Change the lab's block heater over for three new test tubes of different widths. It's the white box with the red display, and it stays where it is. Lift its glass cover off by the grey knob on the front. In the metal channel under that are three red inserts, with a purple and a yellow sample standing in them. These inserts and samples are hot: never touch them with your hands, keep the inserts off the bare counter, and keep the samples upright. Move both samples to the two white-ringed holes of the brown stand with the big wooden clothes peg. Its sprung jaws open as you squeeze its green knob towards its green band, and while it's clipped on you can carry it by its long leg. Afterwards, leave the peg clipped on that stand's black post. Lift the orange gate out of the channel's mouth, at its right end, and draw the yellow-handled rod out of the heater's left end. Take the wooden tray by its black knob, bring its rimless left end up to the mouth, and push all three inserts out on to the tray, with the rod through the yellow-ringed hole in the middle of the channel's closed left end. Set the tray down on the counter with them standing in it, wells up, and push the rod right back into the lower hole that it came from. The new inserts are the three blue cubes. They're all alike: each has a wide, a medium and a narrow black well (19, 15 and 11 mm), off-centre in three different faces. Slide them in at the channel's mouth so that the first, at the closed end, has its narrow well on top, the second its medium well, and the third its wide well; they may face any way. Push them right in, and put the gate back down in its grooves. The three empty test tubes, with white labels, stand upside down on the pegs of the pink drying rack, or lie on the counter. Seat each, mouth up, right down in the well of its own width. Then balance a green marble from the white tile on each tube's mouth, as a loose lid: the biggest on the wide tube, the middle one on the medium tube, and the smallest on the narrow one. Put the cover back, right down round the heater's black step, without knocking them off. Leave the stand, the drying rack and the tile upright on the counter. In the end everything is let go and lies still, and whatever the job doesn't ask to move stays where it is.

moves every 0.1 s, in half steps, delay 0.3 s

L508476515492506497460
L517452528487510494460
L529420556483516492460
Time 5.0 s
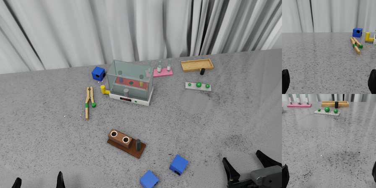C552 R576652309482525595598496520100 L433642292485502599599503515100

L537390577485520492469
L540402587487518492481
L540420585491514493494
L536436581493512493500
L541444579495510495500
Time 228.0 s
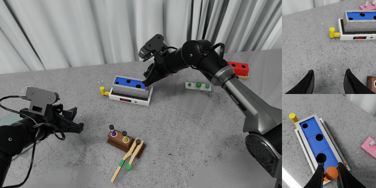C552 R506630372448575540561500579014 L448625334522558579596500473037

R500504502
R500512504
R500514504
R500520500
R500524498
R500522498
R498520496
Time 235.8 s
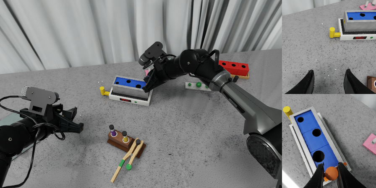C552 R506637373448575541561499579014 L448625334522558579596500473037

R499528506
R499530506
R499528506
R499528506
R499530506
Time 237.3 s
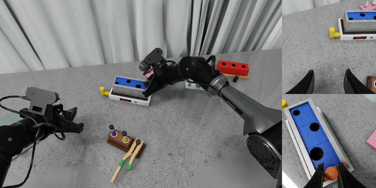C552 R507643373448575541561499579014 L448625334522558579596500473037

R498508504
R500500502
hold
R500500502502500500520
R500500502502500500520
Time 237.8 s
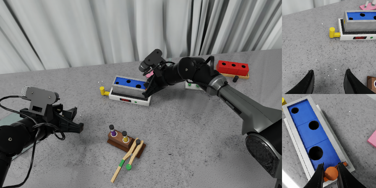C552 R506644373448575541561499579014 L448625334522558579596500473037

R500498502502500500514
R500488500
R500488500
R500488500
R509468493
R518448486
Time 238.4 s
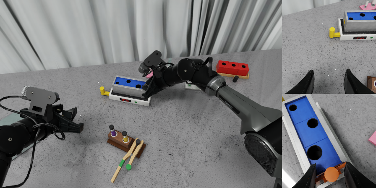C552 R506646373448576540561500579032 L448625334522558579596500473037

R527430479
R535422476
R549446508503502504500
R560470539509504509500
R553490547509504509500
R550502552511502511500
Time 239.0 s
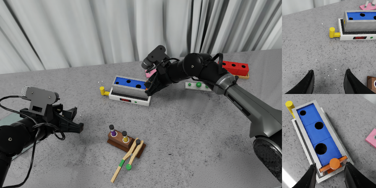C552 R509637370447575540560500580032 L448625334522558579596500473037

R549512558510502513500
R554520567510502515500
R540520549507502511500
R541522547506502513500
R542522549506500513500
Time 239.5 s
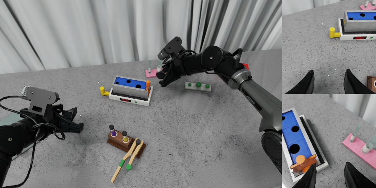C552 R521635381442566547562498579032 L448625334522558579596500473037

R548522556508500515500
R537518543505500513500
R530510536505500513500
R523502529505498513500
R521498529505498513500
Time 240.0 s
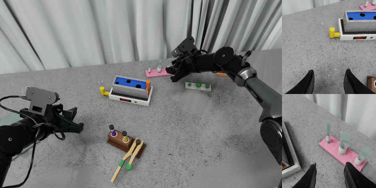C552 R529640391439560551563497578032 L448625334522558579596500473037

R517496524505498513500
R512496518503498512500
R506494513503498510500
R505492511501496510500
R505490509501496510500
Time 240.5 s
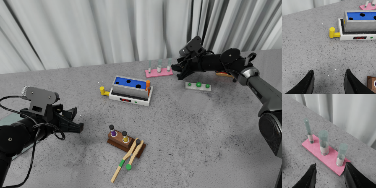C552 R535643397437555555564497577032 L448625334522558579596500473037

R505490509501496510500
R503490504501496512500
R498488500499494510500
R495486495499494510500
R493486493497494510500
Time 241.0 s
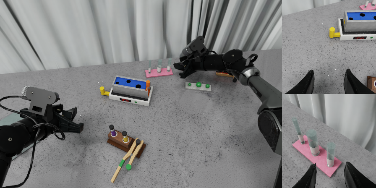C552 R538645401437553557565496576032 L448625334522558579596500473037

R491486491497494508500
R491486491497494508500
R489486491497494510500
R491488491497494508500
R493492493497496506500
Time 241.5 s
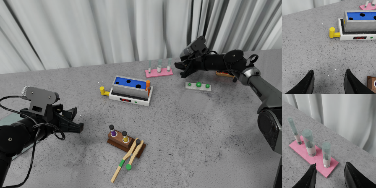C552 R539645402437552558565496576032 L448625334522558579596500473037

R497496496
hold
hold
hold
R487508510
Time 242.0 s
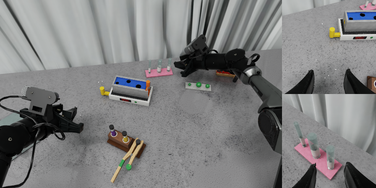C552 R538643401434550555564499577032 L448625334522558579596500473037

R477516519
R471520523
R476516513
R478512511
R484508514
R484508514
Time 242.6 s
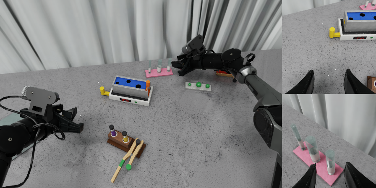C552 R534646404432550554563501578032 L448625334522558579596500473037

R486510512
R486508512
R486508512
R486506512
R491502509
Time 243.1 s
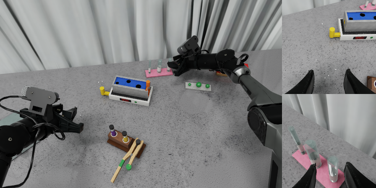C552 R532648406432550554563502578032 L448625334522558579596500473037

R495500505
R500496504
R500496504
R500496504
R500496504
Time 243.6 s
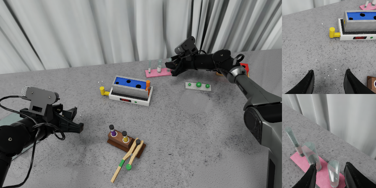C552 R530649407432550554563502578032 L448625334522558579596500473037

R500496504
R498496502
R500496502
hold
hold
hold
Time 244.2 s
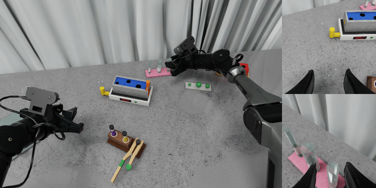C552 R530649407433550555563500577032 L448625334522558579596500473037

hold
R500498500498500500468
R500498500500500500468
R500500498498498500484
R500502498498498500488
R498502498500498500488
R500504498498498502488
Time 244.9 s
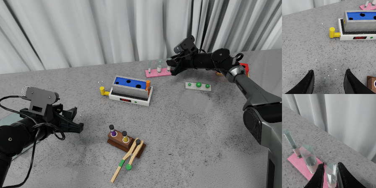C552 R530649408434551555564500577013 L448625334522558579596500473037

R500504498
R500504498
hold
hold
hold
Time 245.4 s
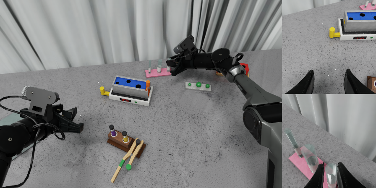C552 R530649407433551554563500578013 L448625334522558579596500473037

hold
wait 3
R500490500 L513490506504498497500
R500480500 L527482511511498491500
R500462498 L542470519518496484500
R502450498 L552462522523496479500
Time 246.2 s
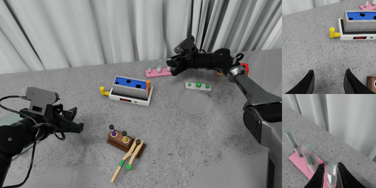C552 R530649407433551554563500578013 L448625334522557579596500473037

R502438496 L560458519526494471500
R502430496 L563454516528492467500
R502446496 L559450509529488463500
R504462497 L556448505529488463500
R498456480496506503490 L547450498527486463500
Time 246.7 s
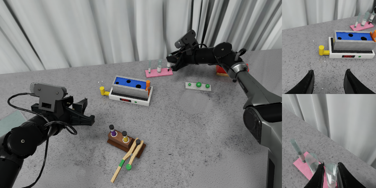C552 R529641408432551553562502578013 L459618339527542587596490474037

R493440461485508508490 L541452493525486463500
R494446465487508508490 L523466493517490476500
R489446454483508510490 L515474490513490479500
R484448446479508509490 L514478486512490481500
R483450440474510511490 L516478484513490479500
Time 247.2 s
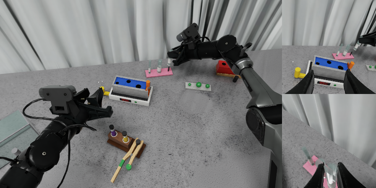C552 R529634404431552551563508577013 L470610340527521594594471480037

R478448433470512514490 L513478479513488475500
R474452428466512518490 L511478475513486473500
R482470449474510513490 L509484479510490481500
R476478453470510514490 L505486476510488481500
R470482452466512518490 L504490470511486479500
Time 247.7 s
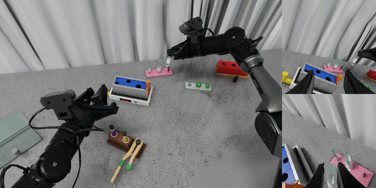C552 R526622391429554545566529569013 L473606337520509598587453487037

R462486447459514521490 L499494460511482475500
R456488446459512523490 L491500455511478473500
R451490452457512525490 L494498467510486487500
R447492455456512529490 L500492482508496499500
R445496457456512529490 L511488493507504509500
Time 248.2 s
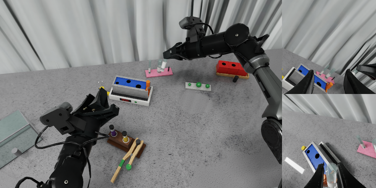C552 R521617381426555538566549557013 L472605332508503600577437496037

R445500459456510529490 L519488496508508513500
R442500461456510529490 L521488496508510515500
R444502463456510529490 L522486499510510515500
R444502465454510527490 L520488498508510515500
R446500467454510527490 L518490498506508513500
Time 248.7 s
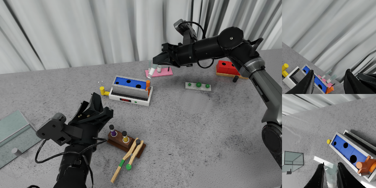C552 R511615372419552527558574534013 L469606329499503600571430503037

R447500469453510524490 L514496500505506509500
R449502470453510524490 L508498499503504504500
R449502470451508524490
R450504468451508522490
R452502468449508522490
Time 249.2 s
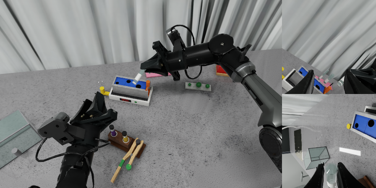C552 R501615364412544517546589505013 L472604329503499600575434497037

R452506468449506520490
R454504468447506520490
R456504466447506520490
R456508466445504518490
R458506467445504518490
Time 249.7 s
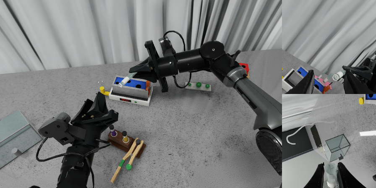C552 R493613357407536509533591475013 L472604329504499600575434496037

R458504467446502516490
R460508467446502516490
R471510476460500511490
R475512477463500510490
R476512479463500508490
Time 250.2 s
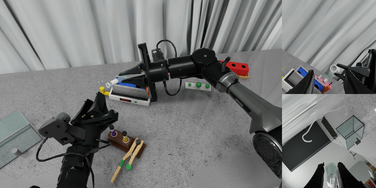C552 R484611350404526502520579442013 L472604329504499600575434496037

R474512479463498508490
R478512481471498507490
R480512481473498507490
R482514482471498507490
R480512479469498506490
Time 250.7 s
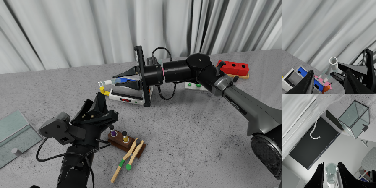C552 R481610348402522499516568429013 L472604329504499600575434496037

R479510477469496506490
R482510480473496505490
R486512484481496504490
R489514489488496503490
R491516491490496503490
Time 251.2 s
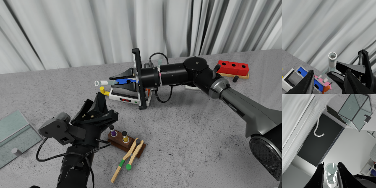C552 R479610346402518498513558420013 L472604329504499600575434496037

R491516489490496501490
R491516489490496501490
R493512491494496501490
R497506494
R499502494
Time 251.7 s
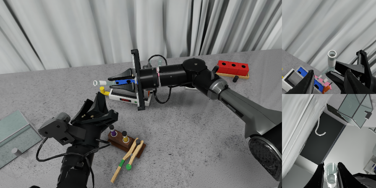C552 R478611345402517497512554417013 L472604329504499600575434496037

R501500494
R501498494
R500498496
hold
hold
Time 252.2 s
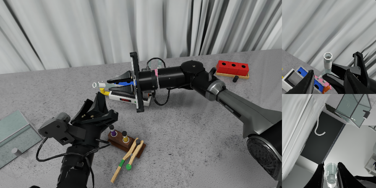C552 R477612344401517496512552416013 L472604329504499600575434496037

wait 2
L500498518
L498498532
L501494538
L509486525
L509482521502506498500
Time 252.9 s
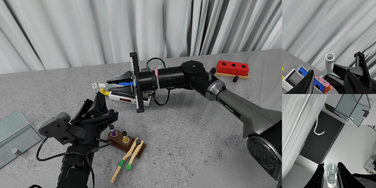C552 R477612344401516495513553416013 L471606331502500600576435498037

L508482519502506498500
L506482519
L504480519
L504480517
L504480517
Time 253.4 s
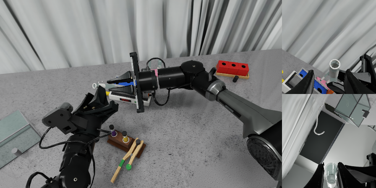C552 R477612344401516495513553416013 L471606336504501600576435498037

L502480514
L501478508
L502478504
L500478500504500497500
L500478500504500497500
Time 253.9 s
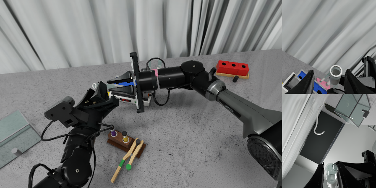C552 R477612344401516495513553416013 L472606340505502600576436497037

L500478498504500497500
L498478498504500497500
L498482498
L498488498
L498490498
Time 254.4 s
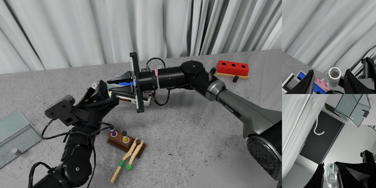C552 R477612344401516495513553416013 L472605340505501600576435497037

L498494498
L498496498
hold
hold
L500500500500500500463
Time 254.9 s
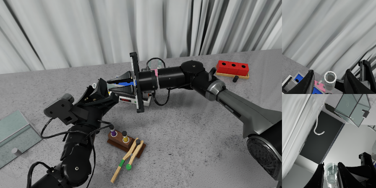C552 R477612344401516495513553416013 L472604340505500600576435496037

L500500500500500500463
L500500500500500500479
L500500500500500500487
L500500500500500500487
L500502500500500500487
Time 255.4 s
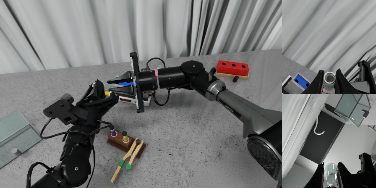C552 R477612344401516495513553416013 L472604340505500600576435496013

hold
hold
hold
hold
R500500500500500500521
R500500500500500500521
R500500500500500500515
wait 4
